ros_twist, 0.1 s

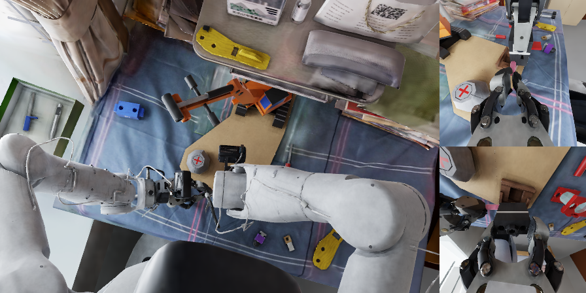R 269 -17 104, 0 0 -100, 21 -98 0, 68. L 265 57 61, 30 -91 -30, -95 -31 1, 0. Camera 218 8 1192, 16 4 -99, 27 -96 0

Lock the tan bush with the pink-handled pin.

right_twist: {linear: {x: 0.000, y: 0.000, z: 0.000}, angular: {x: 0.00, y: 0.00, z: 0.00}}
right_gripper: {position: 0.026}
left_twist: {linear: {x: 0.000, y: 0.000, z: 0.000}, angular: {x: 0.00, y: 0.00, z: 0.00}}
left_gripper: {position: 0.000}
